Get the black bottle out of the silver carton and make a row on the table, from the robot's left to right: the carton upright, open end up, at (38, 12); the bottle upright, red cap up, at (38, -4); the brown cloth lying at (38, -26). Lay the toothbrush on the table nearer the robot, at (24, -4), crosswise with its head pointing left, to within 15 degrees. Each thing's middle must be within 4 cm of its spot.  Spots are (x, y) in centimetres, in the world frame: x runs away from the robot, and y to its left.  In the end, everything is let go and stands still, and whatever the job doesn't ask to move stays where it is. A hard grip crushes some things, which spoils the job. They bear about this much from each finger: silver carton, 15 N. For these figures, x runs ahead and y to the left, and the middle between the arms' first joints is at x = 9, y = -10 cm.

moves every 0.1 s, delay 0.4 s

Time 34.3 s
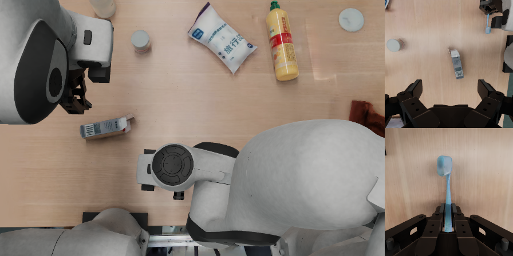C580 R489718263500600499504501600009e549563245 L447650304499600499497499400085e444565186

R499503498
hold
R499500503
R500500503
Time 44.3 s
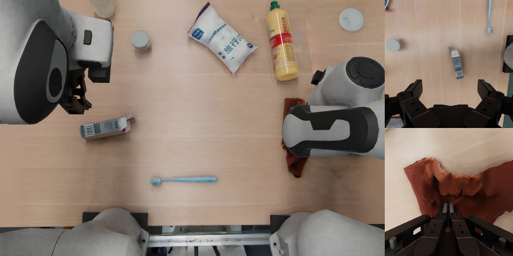C580 R571719297500600491593497462001e572559244 L447650304499600499497499400085e444565186

R465501501504501500499
R470501500503501500499 L500501500
R474500501503500500499 L500503500
R485488501 L498514500500498503468
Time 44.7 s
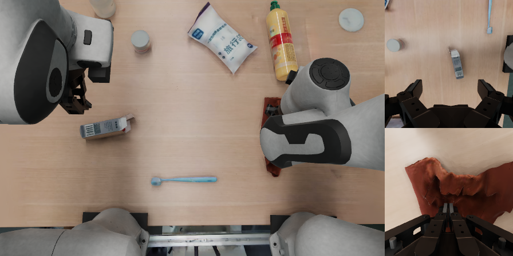C580 R556718297501600493593497463001e568560244 L447650304499600499497499400085e444565186

R493476500 L497523500500497505468
R499468499500501501499 L496532501501496506471
R497469498 L495534502501495506480
R499478498499501501499 L494532501501496506489
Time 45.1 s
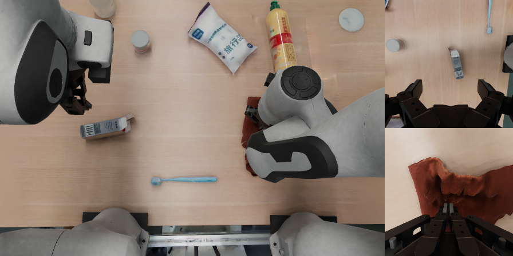C580 R544718298501600498593499462001e565560243 L447651303498600499498499400083e444565187

R500487499498505503499 L495532499500496507500
R496492500497508505499 L495532498501495507500
R493494499497508506499 L495535497500496508500
R494494500497509505499 L495535495500496507500
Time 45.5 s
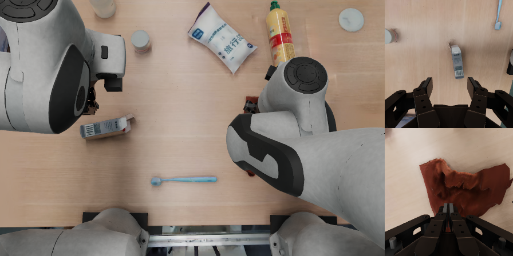C580 R543706298500600498592499462001e557557226 L445664303490600498504499400053e447563190

R493495500497510506499 L495533494500496507500
R494496500497509506499 L495530494500497507500
R496498500498505504499 L496520496500498505500
R496498499498504503499 L497515498500498503500
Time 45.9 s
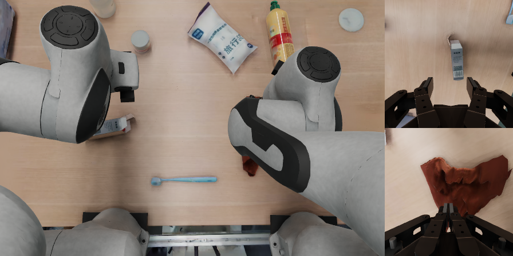C580 R542703298493600494587503451001e557557222 L444678301481598497511499401052e450560198

R495498499498505503499 L496514497500498503500
R496498500499505503499 L497517495500498504500
R497498500499504502499 L499514497500499503500
R497499499499503502499 L498509498
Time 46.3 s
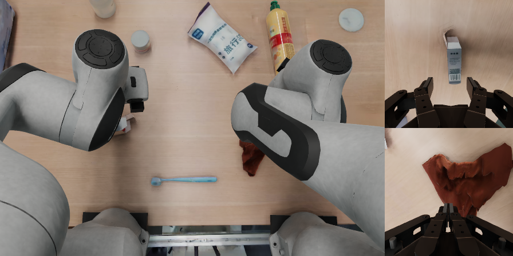C580 R540702298486599492581506442001e558557221 L442689299473596495515499401052e452558207

R498499500 L498508499500499502500
R498499500499502501499 L498508498
R498499499499502502499 L500508499500499502500
R497499500499502502499 L499507499
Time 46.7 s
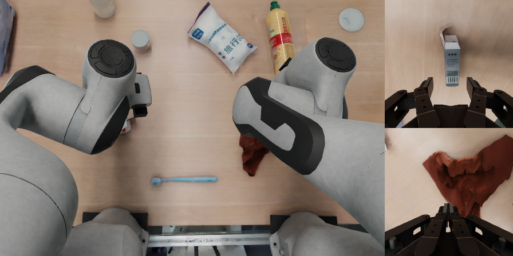C580 R539701298483598490577508437001e558557221 L441694297469595494517499402052e453557212

R498499500499502502499 L499507499500499502500
L499505500
hold
hold
